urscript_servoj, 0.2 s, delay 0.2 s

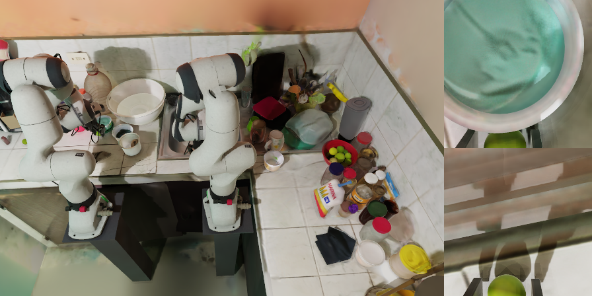R joints 9 3 12 -170 18 164 16, 255 -202 20, -16 3 -99, -21 -98 0, 41. L joints 4 21 3 -145 -24 171 45, 476 391 15, 13 -4 -99, -26 -97 0, 44. Camera -599 -267 1189, 62 -3 -78, -5 -100 0
servoj([0.1550, 0.0467, 0.2180, -2.9734, 0.3157, 2.8641, 0.2729]) # right
rq_move(137) # right
servoj([0.0759, 0.3611, 0.0511, -2.5242, -0.4158, 2.9885, 0.7936]) # left
rq_move(127) # left

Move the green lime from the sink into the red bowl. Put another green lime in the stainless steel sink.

servoj([0.1550, 0.0467, 0.2180, -2.9732, 0.3157, 2.8631, 0.2729]) # right
rq_move(136) # right
servoj([0.0620, 0.3493, 0.0615, -2.5330, -0.4112, 2.9864, 0.7859]) # left
rq_move(128) # left
